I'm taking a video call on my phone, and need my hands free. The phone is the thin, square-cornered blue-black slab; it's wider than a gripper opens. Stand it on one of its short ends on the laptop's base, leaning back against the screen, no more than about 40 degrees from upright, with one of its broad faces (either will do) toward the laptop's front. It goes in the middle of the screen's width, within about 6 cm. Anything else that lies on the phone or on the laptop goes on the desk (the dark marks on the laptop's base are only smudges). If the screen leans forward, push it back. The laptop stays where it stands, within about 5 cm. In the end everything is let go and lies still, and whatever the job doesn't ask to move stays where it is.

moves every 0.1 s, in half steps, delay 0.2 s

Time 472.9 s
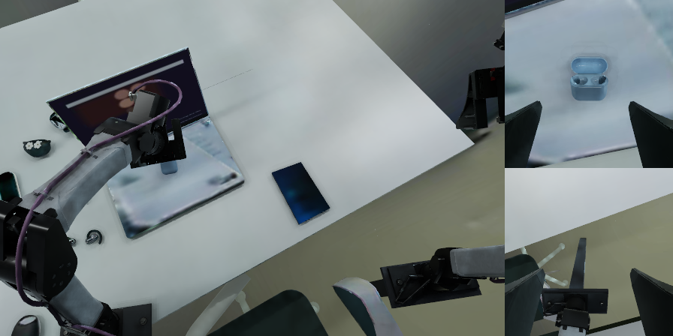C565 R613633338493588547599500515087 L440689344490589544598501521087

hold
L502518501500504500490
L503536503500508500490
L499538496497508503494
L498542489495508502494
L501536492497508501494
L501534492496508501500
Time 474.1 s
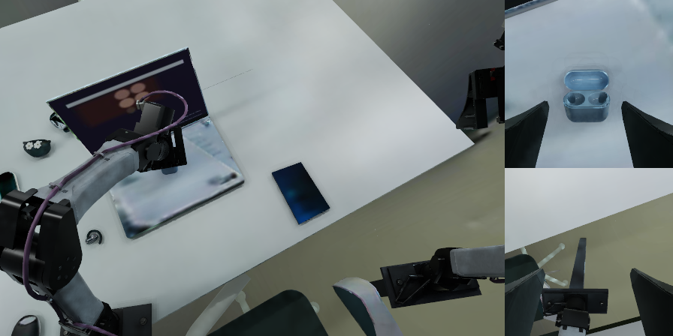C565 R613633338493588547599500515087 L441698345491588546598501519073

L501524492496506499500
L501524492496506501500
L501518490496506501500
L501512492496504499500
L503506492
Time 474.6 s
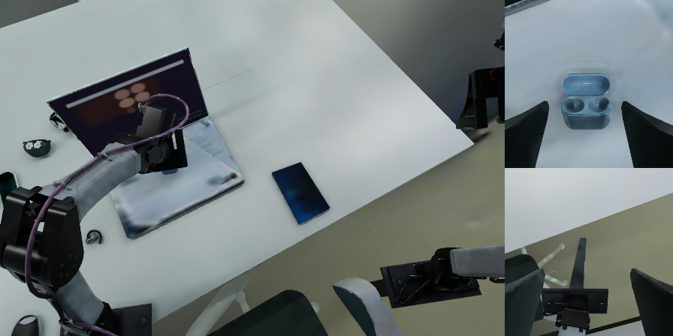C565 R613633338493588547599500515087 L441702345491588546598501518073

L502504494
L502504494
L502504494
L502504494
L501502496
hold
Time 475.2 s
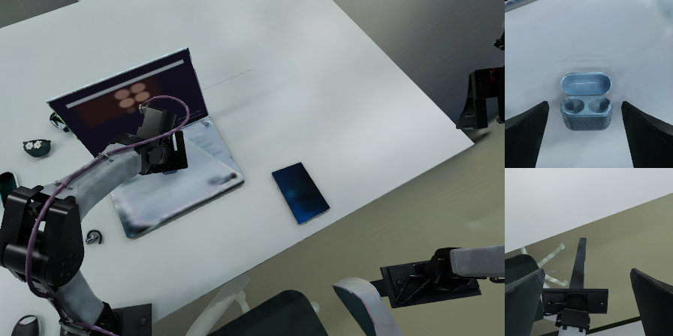C565 R613633338493588547599500515087 L441703344491589545598501517073

hold
hold
hold
L497500501500500500460
L497498501500500500460
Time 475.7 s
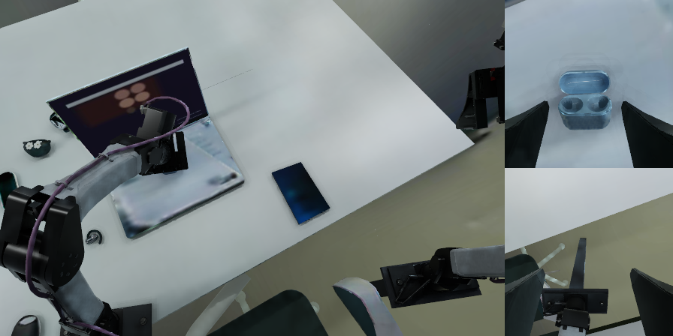C565 R613633338493588547599500515087 L441703344492589545599501516073

L498500499500500500474
L497498501500500500484
L497498501500500500484
L500498500500500500484
hold
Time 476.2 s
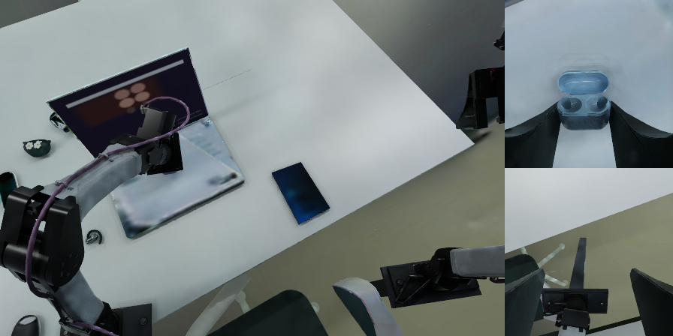C565 R613633338493588547599500515087 L441703344493589545599501515046

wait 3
L503474491
L508452482
L518442462504508499490
L535436453511516498490
L541438442512520496490
L538458433508524496490
L535476425505526498490
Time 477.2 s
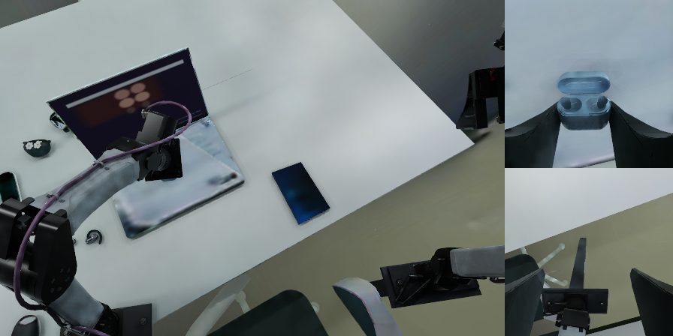C565 R613633338493588547599500515087 L443698336494590542599502511046

L536484421504526499490
L542482423505528498490
L542478428508528496490
L540480429508526496490
L540486427508526496490
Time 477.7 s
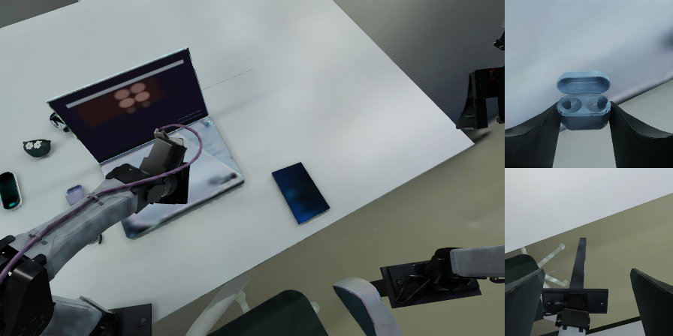C565 R613633338493588547599500515087 L451696317502591542600502491046

L540492427506526496490
L535496436506522496490
L528508450506514496490
L523518466506508496490
L516522472504504495490
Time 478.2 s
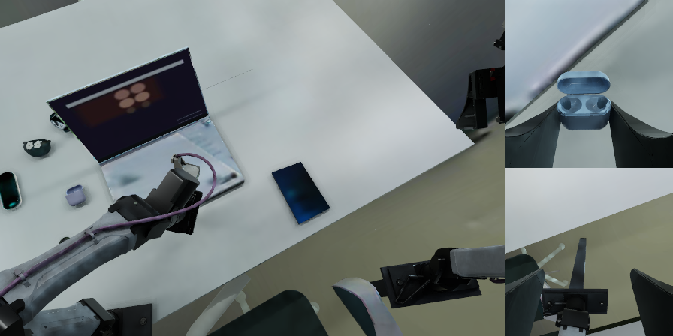C565 R613633338493588547599500515087 L458697302510590542596502474046

L512518479506500496490
L508504488506498496490
L508502496506498496490
L508502501508496496490
L507506498506496496490
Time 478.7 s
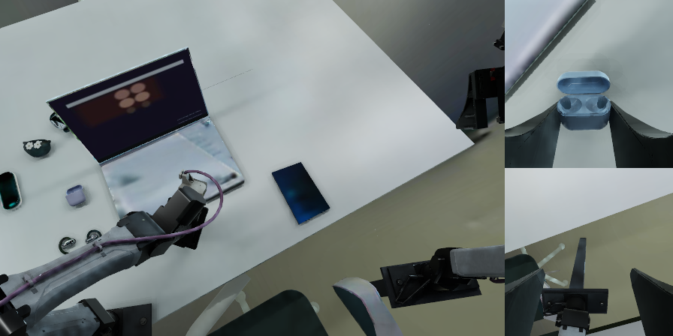C565 R613633338493588547599500515087 L459703297512591541595501470046

L505508498505496498490
L503508499504496499490
L505510498
L503510497
L503510499
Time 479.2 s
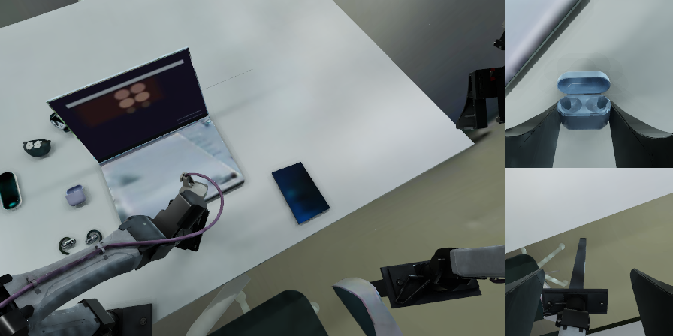C565 R613633338493588547599500515087 L460705297513590542595500470046

L500506500
hold
hold
hold
hold
hold
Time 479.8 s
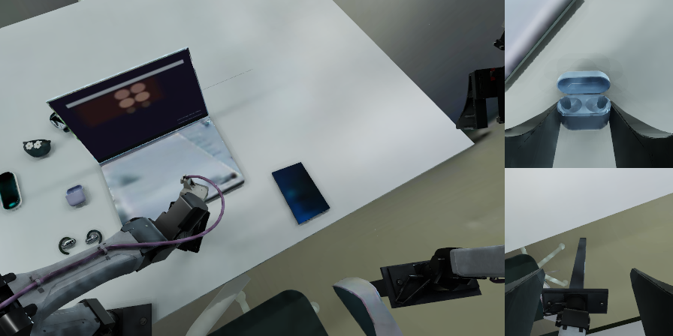C565 R613633338493588547599500515087 L460706296513590543595501470046

hold
hold
hold
hold
L500500500501500498524
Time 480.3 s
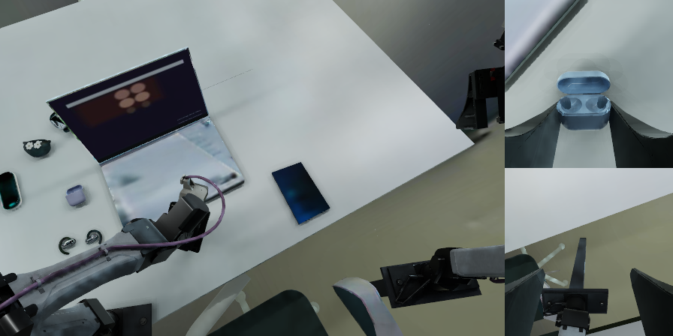C565 R613633338493588547599500515087 L460706297512589544596501472046

L500500500501500498524
L500500500500500500518
hold
hold
hold
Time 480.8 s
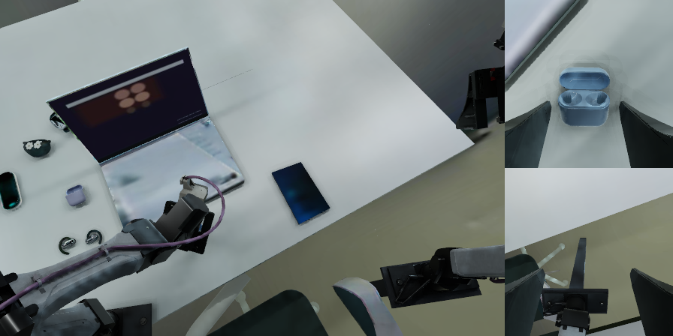C565 R613633338493588547599500515087 L460706297512589544596501472068

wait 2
L502478501500500500505
L502458501500500500505
L506422506503500497513
L521388520510500491510
L524390523511500487510
L522408521510500489505
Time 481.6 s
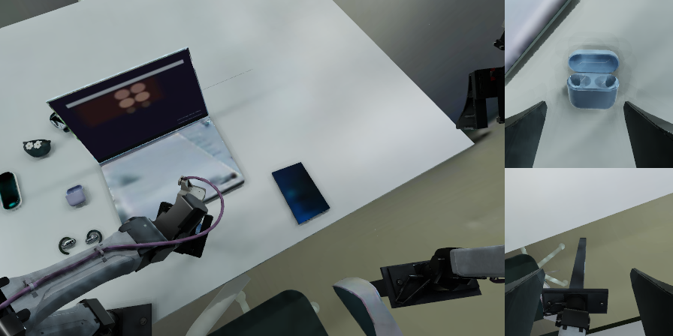C565 R613633338493588547599500515087 L458702294508591540596504472079

L514442513507500492500
L513464511506500494500
L509472510505500493500
L509474510505502493500
L509474510506502494500
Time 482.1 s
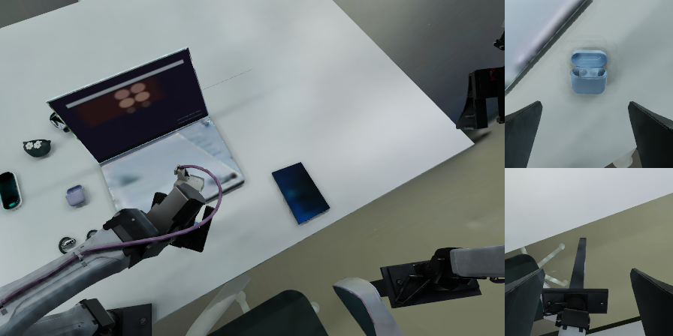C565 R613633338493588547599500515087 L459692296510590542596503472086

L511474510506502494500
L509478510504500495500
L505486504
L502496501
hold
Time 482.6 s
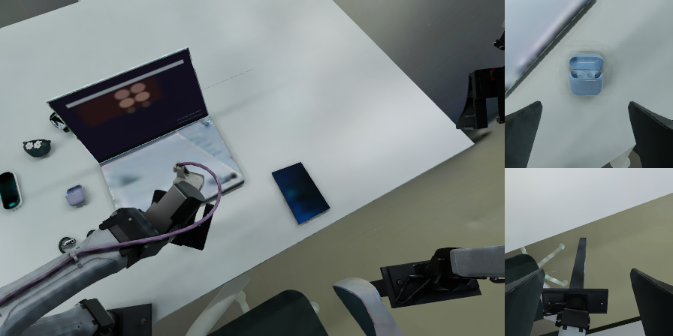C565 R613633338493588547599500515087 L461689297512589544596501472086

hold
R492504510
R470518536496496501500
R437540571490494503500
R393568607486492504500
R349592619484494503500
R305614610485494501500
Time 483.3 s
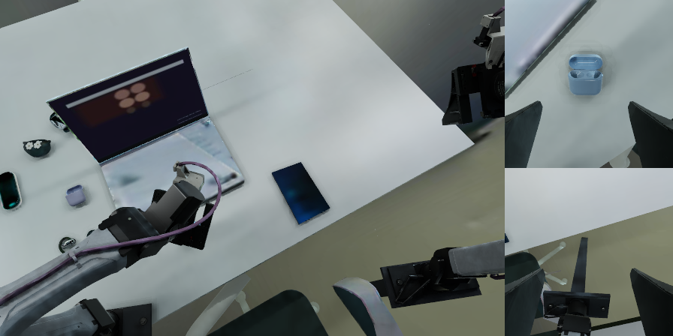C565 R606637345490590543598501521087 L461689297512589544596501472086

R271636585485496499500
R250656549487498495500
R249666510489502494500
R267664476494504494500
R303646457498506493500
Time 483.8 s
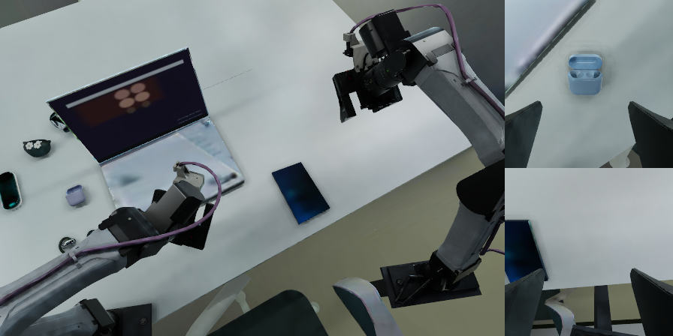C565 R553671362486595528593502538087 L461689297512589544596501472086

R351616454500508494500
R405574473503512497500
R455530497506514500500
R487502519509514503500
R495492526509512503500
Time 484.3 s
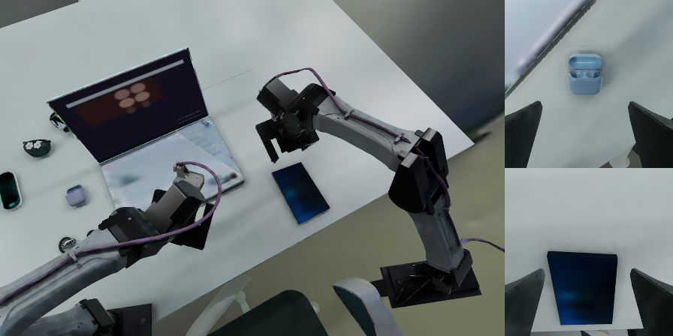C565 R523696350491597523591499542087 L461689297512589544596501472086

R497494520508508503500
R499494516506508502500
R499494516506506502500
R499494515504506501500
R500496513
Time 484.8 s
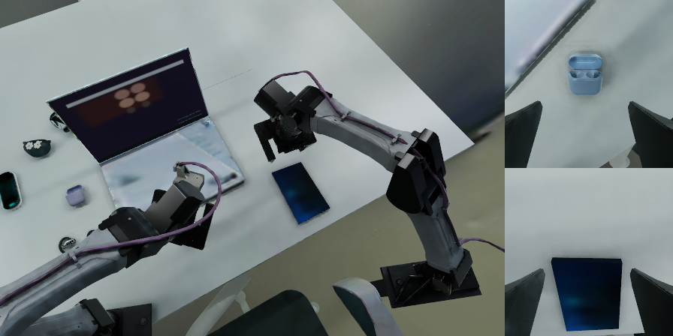C565 R522696351491596525592499539087 L461689297512589544596501472086

R501500509
R504508501
R505510498
R503508497
R503506497
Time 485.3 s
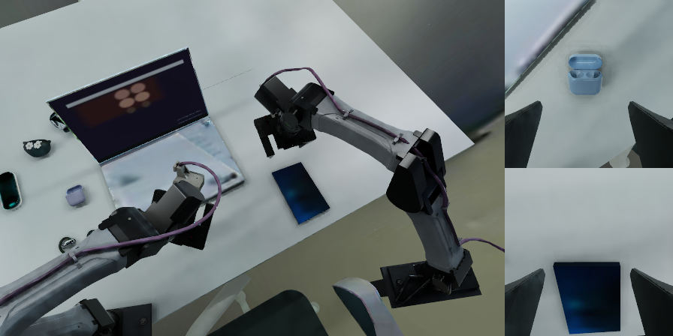C565 R522694353490595528593499537087 L461689297512589544596501472086

R503504497
hold
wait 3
R499520497
R497538497
R496556494500498500493
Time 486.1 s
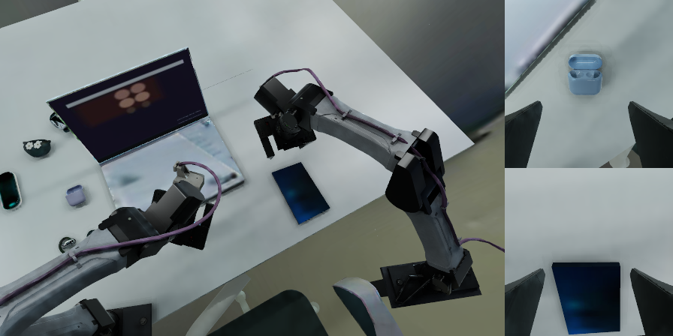C565 R522695353490596528593499537087 L461689297512589544596501472086

R500566489499498497493
R502560488497498497482
R502550488497500497485
R500534489497498497492
R500520489
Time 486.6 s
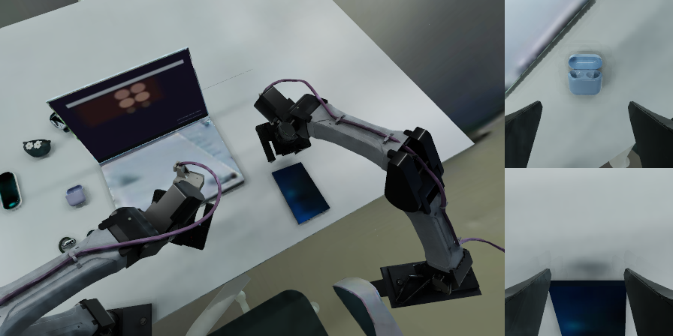C565 R522704353490595528593499537070 L461689297512589544596501472086

R505512468
R510510446500494500500
R518500424500492500500
R524498407499488497500
R520498401499484497500
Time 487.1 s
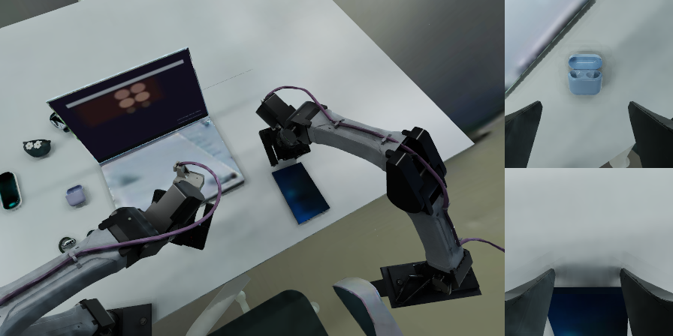C565 R523708351490595528593499536066 L461689297512589544596501472086

R520498401498482499500
R521498408498484499500
R523498415498486499500
R520498424498488499500
R519498433498490499500
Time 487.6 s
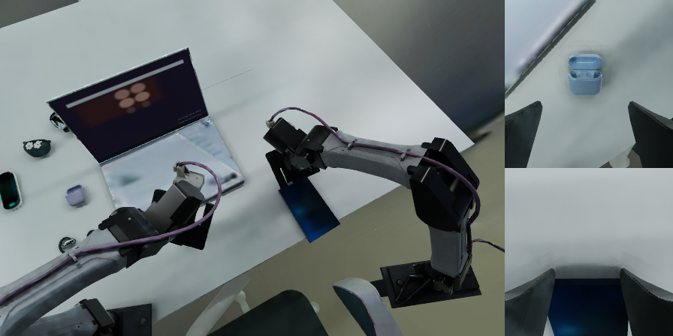C565 R529708334488595527590499544066 L461689297512589544596501472086

R513498451498492499500
R507498468
R499488502
R497478527
R527454545
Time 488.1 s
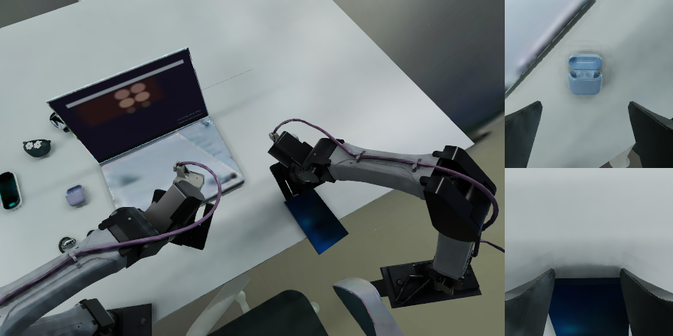C565 R531708328488596526589498546066 L461689297512589544596501472086

R554436563502496505500
R583422565502494505500
R583400565505492510500
R580392562507488511500
R576396560507486511500
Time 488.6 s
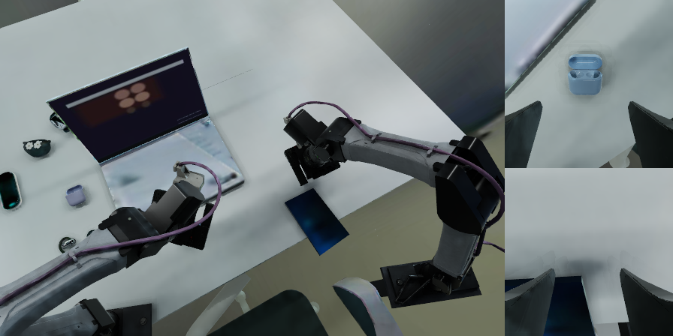C565 R546700339493597524590496542066 L461689297512589544596501472086

R560410553507486511500
R546420544509484512500
R517440523509484512500
R499454510507486511500
R487464502507488511500
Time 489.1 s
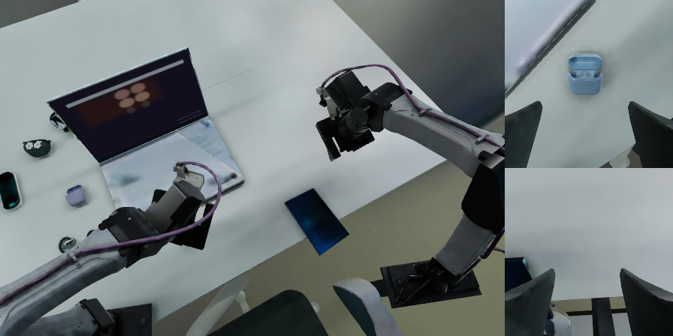C565 R561689349493597523590497543066 L461689297512589544596501472086

R485466501507492511500
R487468502507494509500
R487468502507494509500
R489470502507494509500
R490478503504496506500
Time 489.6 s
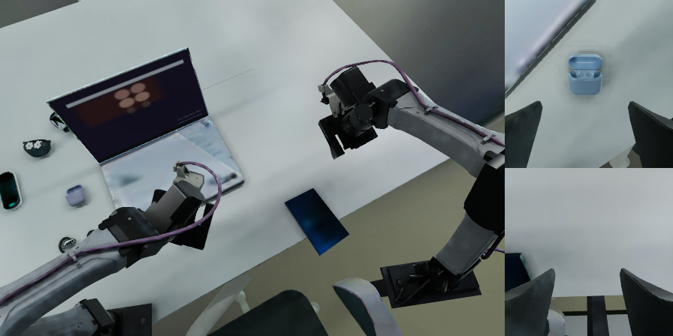C565 R561687349490597523589498546066 L461689297512589544596501472086

R493490502
hold
R499504497
R499504497
R501504498
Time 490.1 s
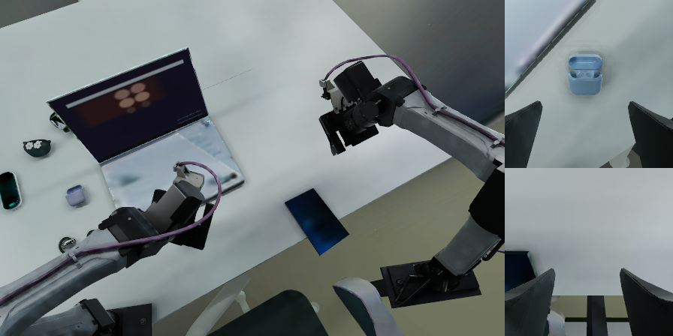C565 R560684350487596526588500547066 L461689297512589544596501472086

R501504498
R501504498
R501504498
R501504498
R501504498
R503504499
R503504499
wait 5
L501500503502502501500
L507498509506506502500
L519498519511514504500
L531498532518522508500
L543496540525532513500
L554494546531538519500
L563492551536542523500
L570488554541546527500
L576486556546546531500
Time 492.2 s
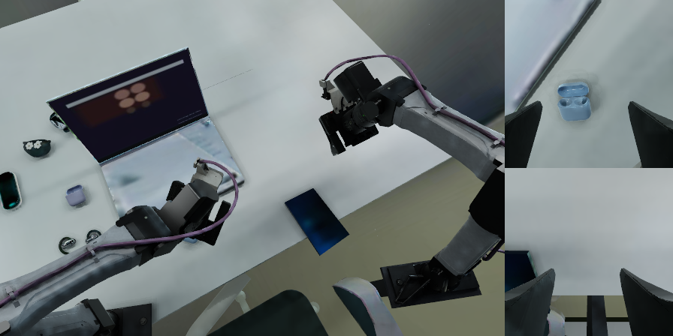C565 R560684350487596526588500547066 L470688304518583553590508458086

L585484553551548535500
L592482547556548539500
L595482537557546543500
L598480528560542546500
L602478518563538545500
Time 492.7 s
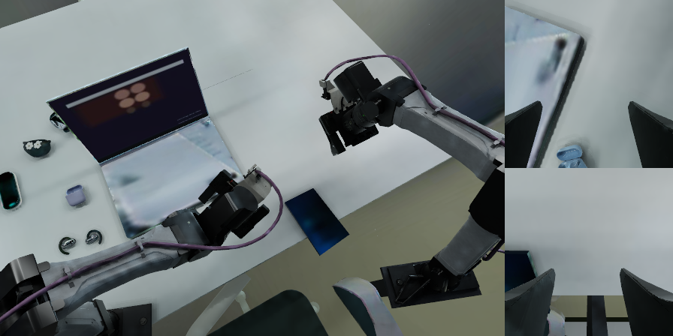C565 R560684350487596526588500547066 L491686314528566570571535439086

L600478505564534548500
L594480491564530548500
L590482478561524549500
L582486465559518548500
L573490454558512548500
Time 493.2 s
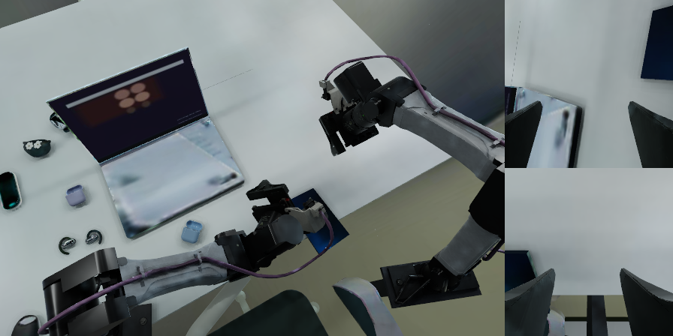C565 R560684350487596526588500547066 L517682315538541583545570445086

L563494441556508545500
L552500436553504544500
L541506430546500544500
L531512428542496542500
L521514427537494538500
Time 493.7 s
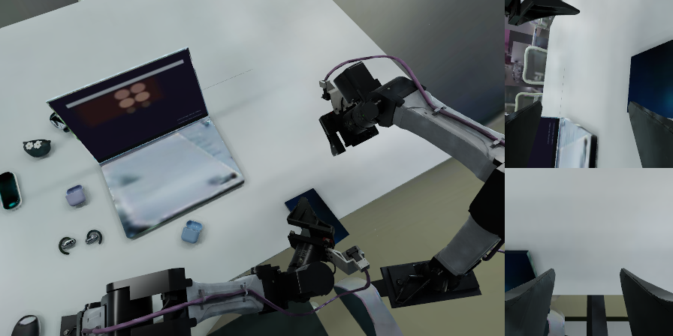C565 R560684350487596526588500547066 L536680304543517589525592470086

L512520428532492536500
L505522432528492535500
L501522437524492529500
L498522446521492526500
L495522454516492522500
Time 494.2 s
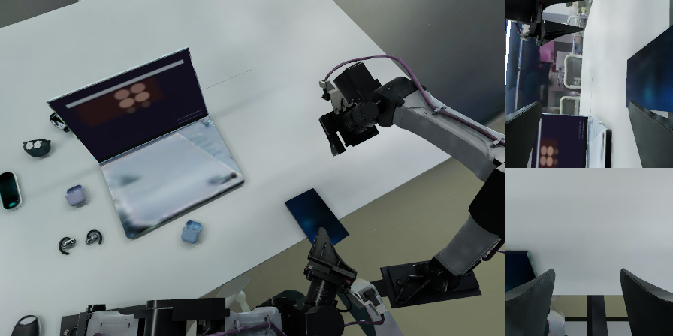C565 R560684350487596526588500547066 L543683287541504591508599492086

L494520464512492521500
L493516477507494515500
L495510485505496510500
L494508492504498506500
L496510492
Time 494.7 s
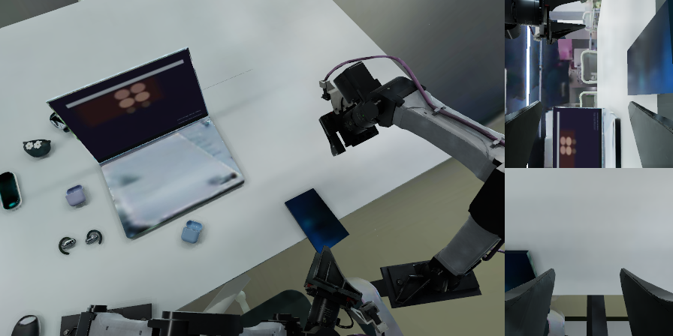C565 R560684350487596525588500547066 L543685282538501593499600499086

L498512493
L498514493500500506500
L498510493
L499506496
L499504497
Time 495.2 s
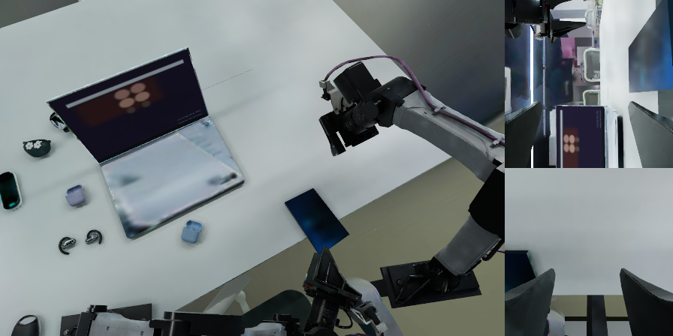C565 R560684350487596525588500547066 L542686281537501593497600500086

hold
hold
hold
hold
hold
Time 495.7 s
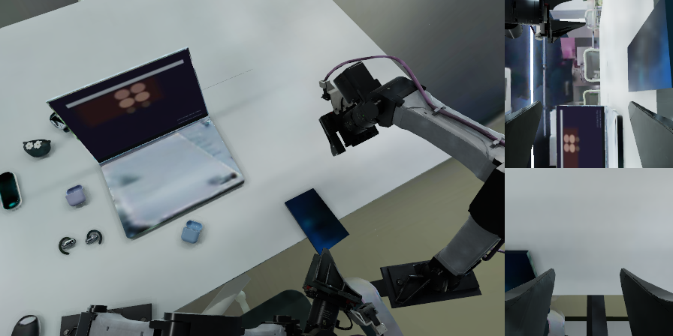C565 R560684350487596525588500547066 L542686281537501593497600500086

hold
L500520487
L500540477
L500566475500500500489
L501576479501498498489
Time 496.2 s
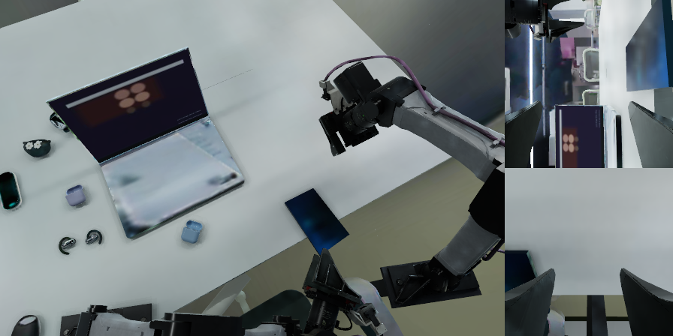C565 R560684350487596525588500547066 L542688280537501593497600500086

L501566490501498496493
L507560511501498498485
L514556528501498498485
L523534550501498498483
L526514564501500498491
